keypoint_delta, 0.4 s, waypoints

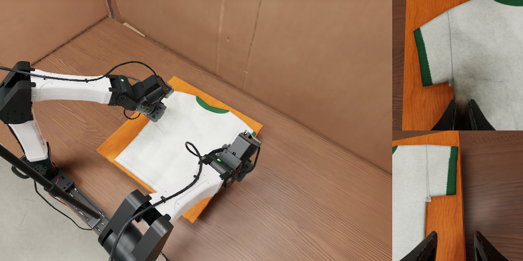R 129 766 381, 28 77 58, 78 18 -61, 36. L -133 778 581, 26 84 47, 77 11 -63, 12. Camera 917, 0 85 53, 100 0 0

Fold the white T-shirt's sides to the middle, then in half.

R500500500496499503503501498 L554433469483482541500479525
